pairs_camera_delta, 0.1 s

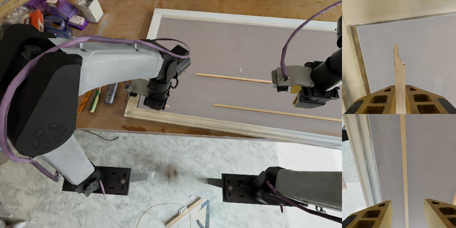R 352 -49 451, 3 36 93, 15 -92 35, 32. L -54 -40 586, -15 32 94, 25 -90 35, 8. Camera 545, -4 -35 -93

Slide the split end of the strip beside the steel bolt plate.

R: position x=+0 y=+0 z=+0 rotation rx=+0.1 ry=+0.0 rz=+0.0 | L: position x=+1 y=-15 z=-3 rotation rx=+0.6 ry=+1.0 rz=+3.9 grip=-8
